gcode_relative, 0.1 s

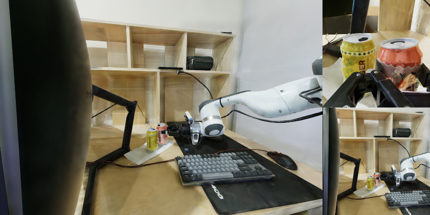R 735 268 94, 26 96 -7, 97 -26 -1, 54. Camera 128 381 338, 97 -16 -16, -16 -99 0

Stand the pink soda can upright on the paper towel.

G91 G1 X0.0 Y-0.2 Z0.3 A0.0 B0.0 C0.0 S14.7
